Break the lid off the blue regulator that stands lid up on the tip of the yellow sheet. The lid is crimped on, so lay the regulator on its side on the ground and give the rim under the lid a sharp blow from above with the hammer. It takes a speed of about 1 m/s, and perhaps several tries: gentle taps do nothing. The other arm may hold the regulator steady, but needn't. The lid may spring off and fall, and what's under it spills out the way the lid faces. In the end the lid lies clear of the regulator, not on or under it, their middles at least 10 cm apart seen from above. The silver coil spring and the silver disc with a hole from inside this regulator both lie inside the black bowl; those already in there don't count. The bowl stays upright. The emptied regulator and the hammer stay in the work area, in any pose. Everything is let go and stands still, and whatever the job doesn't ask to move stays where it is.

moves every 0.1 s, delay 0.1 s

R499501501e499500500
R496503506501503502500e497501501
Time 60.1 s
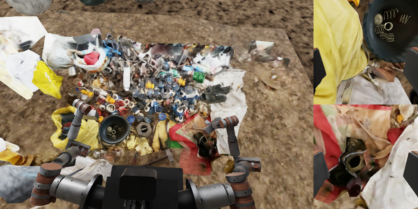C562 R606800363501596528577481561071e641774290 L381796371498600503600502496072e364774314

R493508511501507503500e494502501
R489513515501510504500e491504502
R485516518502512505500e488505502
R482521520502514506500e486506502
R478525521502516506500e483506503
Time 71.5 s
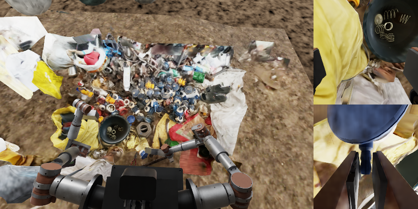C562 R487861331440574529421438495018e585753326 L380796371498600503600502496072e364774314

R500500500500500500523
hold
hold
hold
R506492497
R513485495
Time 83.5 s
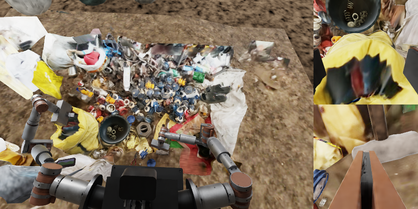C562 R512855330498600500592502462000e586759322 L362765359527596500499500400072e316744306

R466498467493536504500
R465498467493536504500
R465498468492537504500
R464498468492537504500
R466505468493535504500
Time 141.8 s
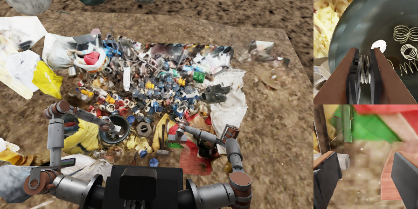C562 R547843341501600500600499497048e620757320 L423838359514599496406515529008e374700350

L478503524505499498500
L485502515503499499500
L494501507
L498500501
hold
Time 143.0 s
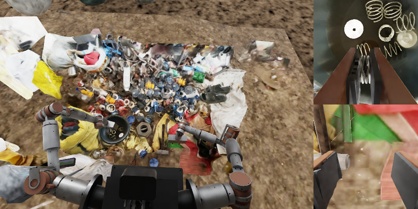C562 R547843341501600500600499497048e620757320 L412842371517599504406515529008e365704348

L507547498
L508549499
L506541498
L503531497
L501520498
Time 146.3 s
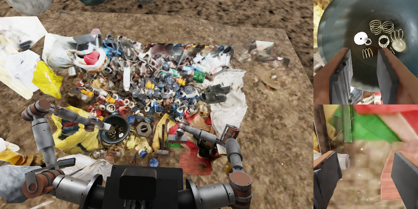C562 R547843341501600500600499497048e620757320 L410825360517598503406515530022e355689346

hold
hold
hold
hold
hold
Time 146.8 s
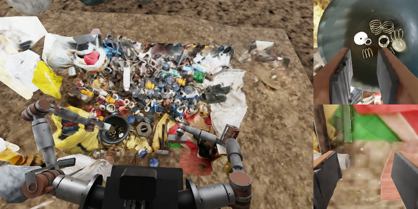C562 R547843341501600500600499497048e620757320 L410825360517598503406515530022e355689346

hold
hold
hold
hold
hold
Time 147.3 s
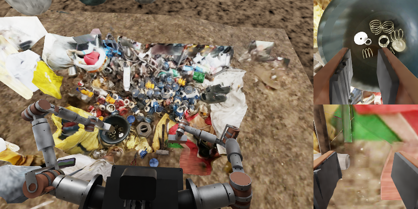C562 R547843341501600500600499497048e620757320 L410825360517598503406515530022e355689346

done
